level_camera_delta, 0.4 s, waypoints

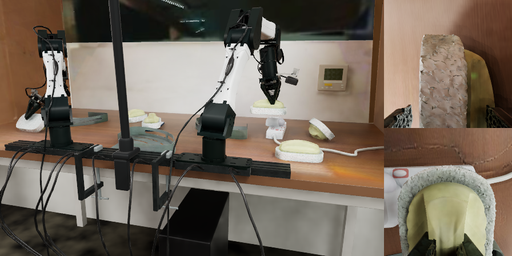R 302 150 1113, 15 99 -9, -38 -3 -92, 11. L -666 243 1234, -54 74 -40, 33 62 71, 53. Camera 288, 0 22 97, 100 0 0

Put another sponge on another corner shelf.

R499491503503499499493 L500490504504500500499
